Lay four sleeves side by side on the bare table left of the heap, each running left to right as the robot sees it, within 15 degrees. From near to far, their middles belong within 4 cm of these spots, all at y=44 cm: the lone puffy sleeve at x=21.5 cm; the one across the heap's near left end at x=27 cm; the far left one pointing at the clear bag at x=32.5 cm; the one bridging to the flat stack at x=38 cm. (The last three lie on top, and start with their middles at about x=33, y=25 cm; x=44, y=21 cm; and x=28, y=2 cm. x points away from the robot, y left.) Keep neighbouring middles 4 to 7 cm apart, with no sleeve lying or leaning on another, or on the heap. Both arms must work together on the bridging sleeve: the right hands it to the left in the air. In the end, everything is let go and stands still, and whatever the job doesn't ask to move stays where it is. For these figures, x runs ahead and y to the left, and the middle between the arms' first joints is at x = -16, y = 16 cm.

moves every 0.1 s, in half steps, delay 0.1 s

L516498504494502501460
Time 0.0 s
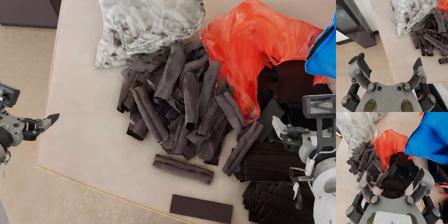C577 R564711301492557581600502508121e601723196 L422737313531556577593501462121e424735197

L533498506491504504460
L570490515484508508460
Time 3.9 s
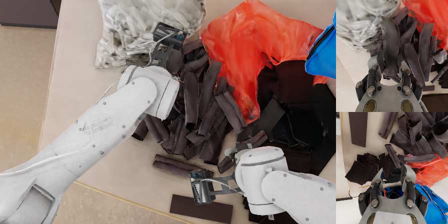C577 R535749278500596527465475590047e607690229 L496749333513589544593504464034e429703254

R469540475514462482500 L497482497
R478528479510474489500 L500492500e486482510
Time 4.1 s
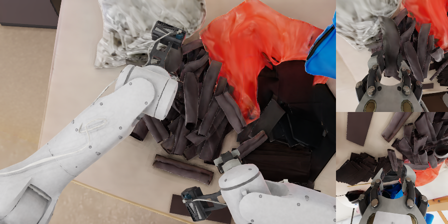C577 R532754276502594534448472581047e605691231 L496747332514589544593503465034e428701255

R489514488503486495500e494490510 Le487484507
R496508491e498484509 L495498503
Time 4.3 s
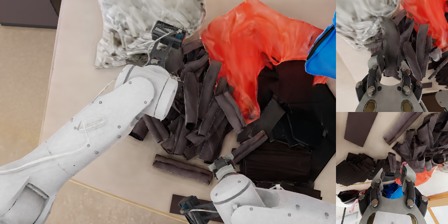C577 R531756274502594534445473579047e605690232 L496747333514589544594503465034e427701255

R501498504
hold
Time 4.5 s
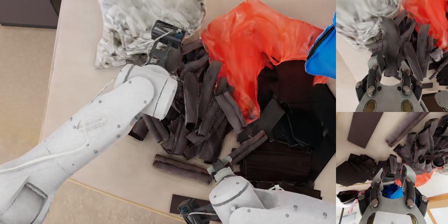C577 R531755275502594534445473579047e605690232 L496746333513589545593504465034e427700255

hold
hold
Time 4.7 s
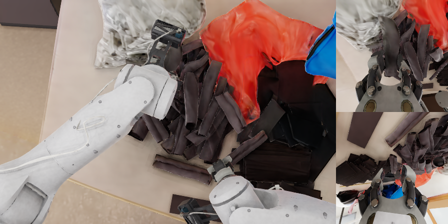C577 R531755275502594534445473579047e605689232 L496746333514589544593503465034e427700255

hold
hold
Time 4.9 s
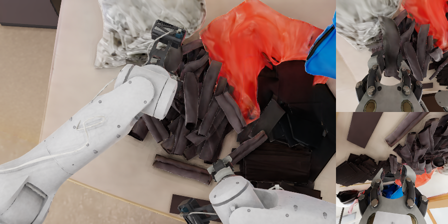C577 R531755275502594534445473579047e605690232 L496746333514589544593503465034e426700255

R501512504 L487500497500508500490
R501522510 L473500492500518500490
R503546514 L441502486500534502490
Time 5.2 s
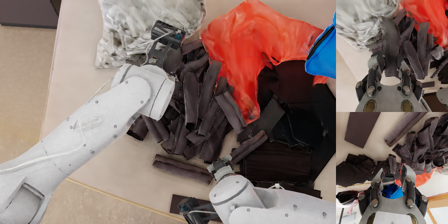C577 R531757276502594535445472579047e604690232 L494746332517589543591503458034e422701254

R505562519499500502500e494494510 L421502481500548502490
R505558513e493486514 L404502481503552503490
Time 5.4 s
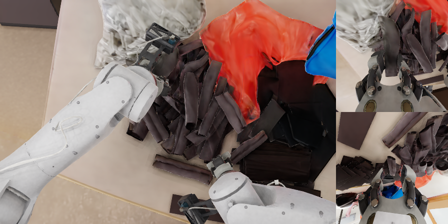C577 R530764278500594534445471579047e604690233 L486746330524589539581504441034e414700252

R511540518 L401502478503554503490e399472468
R503526512 L399508476500554502490e409468466
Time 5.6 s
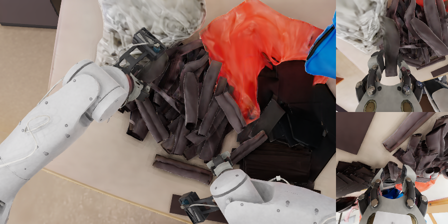C577 R531768280501594535445471578047e603690234 L477747327532588534566505425034e404698249

R500518502 L396512479501556504490
R500510498498500500460e495486512 L400524480503556503490
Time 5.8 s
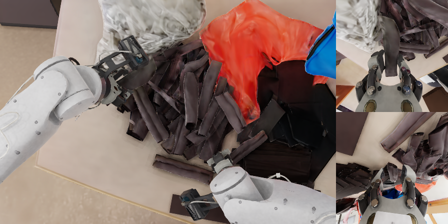C577 R531770281501594534445472579040e603690234 L465748324540588525541507409034e394694244

R500506498498500500460e495480512 L398534481503552503490
R503498503500500498467 L401552478501550504490
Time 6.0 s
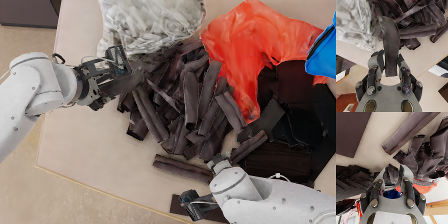C577 R531770281501594534445472579024e602689235 L458750322543588519526509404034e391693242

R500498500500500500477 L408564478501550504490
R500500500500500500477 L418576480500544502490
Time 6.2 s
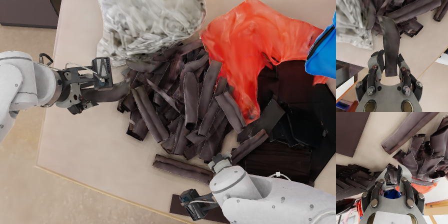C577 R531770281501594534445472579024e602688235 L450756320546588512508510401034e388689242

R500500498500500500477 L413578481501544506490
L417584482500536506490e515444533
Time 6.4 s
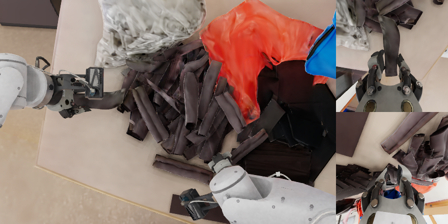C577 R531770281501594534445472579024e602688235 L446762319548587509497511401034e387683244

Re496484509 L423590483498530507490e524478531
Re496482509 L449578488498518507490e527498524
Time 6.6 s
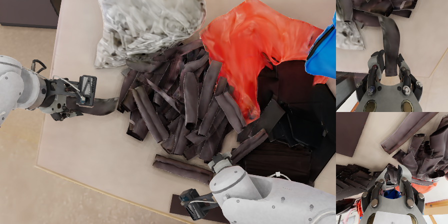C577 R532770280501594534446472579024e602687236 L439770317548588504486511402034e389681247

L478558493500506506490
L498532499
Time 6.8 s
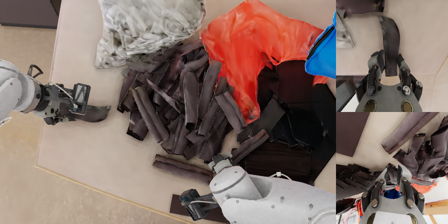C577 R532770281501594534445472579024e602686236 L437776317546589503484511402034e391681248

L499520496
L498510499498500500514
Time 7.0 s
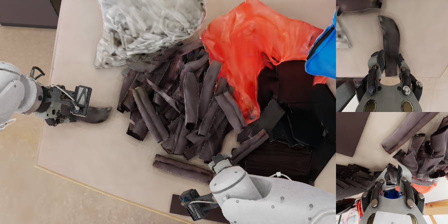C577 R531770281501594534445472579024e602686236 L437778317546589502484511402034e392682249

L500504500498500500514e509484512
L500504500500500500512e507482511
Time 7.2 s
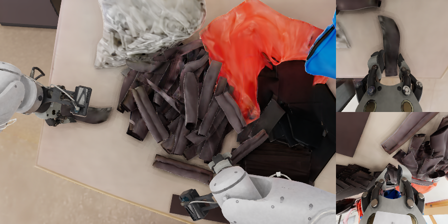C577 R531770281501594534445472579024e602686236 L437779317546589502484510402045e393681250

L496500501
hold
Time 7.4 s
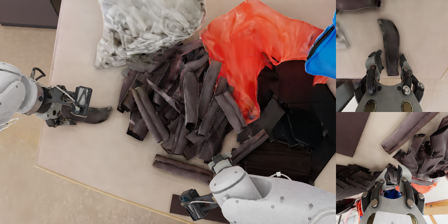C577 R531770281501594534445472579024e602686237 L437779317546589502484511402047e393680250

hold
hold
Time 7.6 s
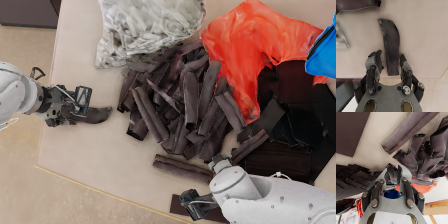C577 R531770281501594534445472579024e602686237 L437778317546589502484511402047e393680250

hold
hold
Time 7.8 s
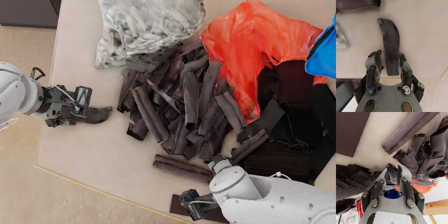C577 R531770281501594534445472579024e602686237 L437779317546589502484510402047e393680250

hold
hold
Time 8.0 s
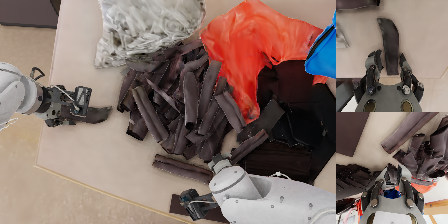C577 R531770281501594534445472579024e602685237 L437779317546589502484511402047e393680250

R500488500 L498486500
R498476499 L496474501
R494446501499490496490 L494446501
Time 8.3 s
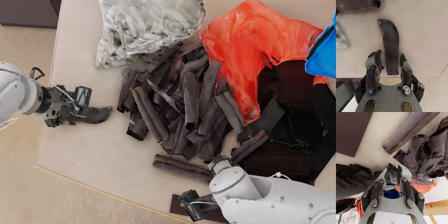C577 R531768280501594533445473579024e602684237 L436776316545589502484510402047e392678250

R490422502496480493490 L496422499
R484416510493464489490 L508402500504506499500e475438490
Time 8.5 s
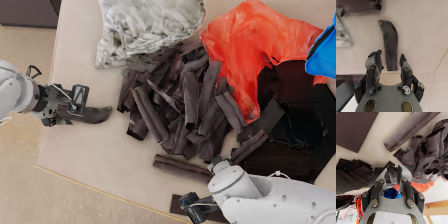C577 R530761279501595530439477576024e602680238 L435769316545589501484510402047e389674248

R479422514490450484490e476416529 L518394497504510499500e482432492
R479436516491444480490e441344542 L533398492504514501500
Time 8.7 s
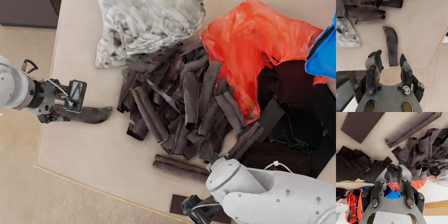C577 R528754278501597525424484563024e599671241 L438758315546589500480511403047e387668247

R485446520493438473490 L547402490506516500500
R496454524497434466490 L566408483504520501500e517418508
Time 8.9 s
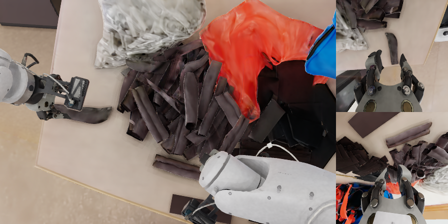C577 R525750278501598521412491546024e592656244 L443749314546589500475513404047e387660247

R494458524499432465490e379352502 L570412482507522502500e525420510
R493466520503432464490e392396497 L577420480507524502500
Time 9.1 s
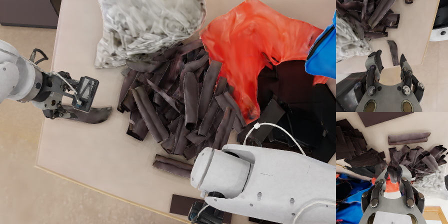C577 R523746280506598520403501524024e581641245 L450739312546589498468514406047e389653248

R488470519505432464490e402424490 L579426480506524500500
R483478513506436467490 L587440476508526500500
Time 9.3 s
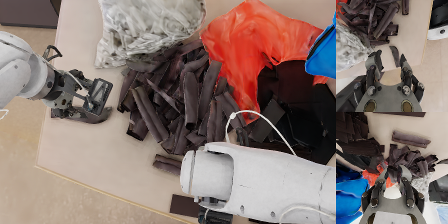C577 R522743281513596524401514498024e571633245 L458732310545589496460516410047e392647249

R481482513509436471490 L591452475508528500500
R482484509511436472490e404440465 L596466471508530498500e553464521
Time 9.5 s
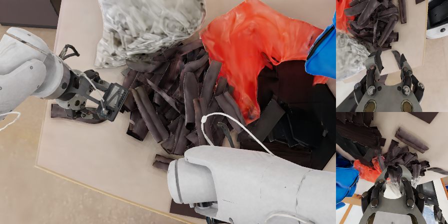C577 R519741283516593532408526470024e560626242 L470726306545589493449520416047e397642251

R483486506516436473490e407444458 L600476470508530498500e560468524
R486486510518438475490 L586492472506528500500
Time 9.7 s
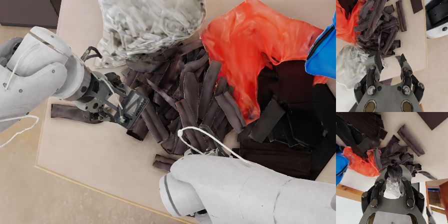C577 R518740283516591539417534456024e554622239 L478724304545589492443522421047e401641253

R483490506517442477490 L580500475506526499500
R488494503514458484490 L560504483504518499500
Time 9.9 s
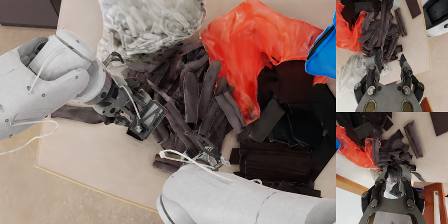C577 R516739284514587548431543442024e548619236 L486724302545589489436524427047e406640255

R492496500510472491490 L538504488502512500500e541480508
R496498501505488497490 L517502496e528478503
